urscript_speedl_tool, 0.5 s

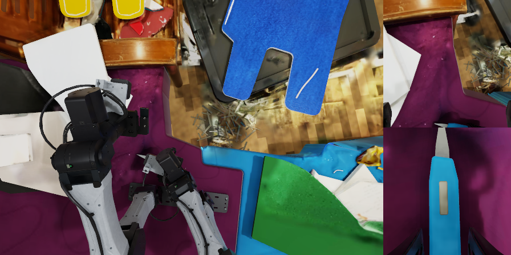R -151 896 -79, -46 87 16, 33 0 95, 40. L -200 599 90, 4 88 48, 99 1 -11, 98. Camera 916, -5 100 7, 100 5 0

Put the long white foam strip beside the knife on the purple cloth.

speedl(in_tool([0.016, 0.001, -0.039, 0.00, -0.01, 0.01]), a=5) # right
rq_move(151) # right
speedl(in_tool([0.000, 0.000, 0.000, 0.00, 0.00, 0.00]), a=5) # left
rq_move(0) # left
